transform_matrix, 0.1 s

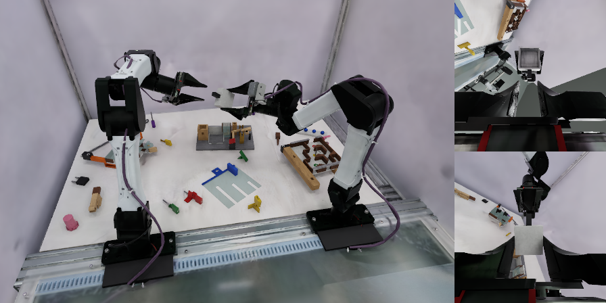R 340 -5 277, 26 94 20, 64 -33 70, 60. L 348 79 303, -6 -92 -38, 65 -32 69, 40. Camera -472 137 727, 76 -14 -63, -17 -98 0
right matrix: -0.726 0.636 0.261 0.340 0.053 -0.327 0.944 -0.005 0.685 0.699 0.204 0.277; gripper: 0.060
left matrix: 0.756 0.652 -0.056 0.348 0.208 -0.320 -0.924 0.079 -0.620 0.687 -0.378 0.303; gripper: 0.040

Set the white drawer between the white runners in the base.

right gripper: 0.019
left matrix: 0.767 0.641 -0.043 0.346 0.214 -0.318 -0.923 0.070 -0.605 0.699 -0.381 0.305; gripper: 0.039
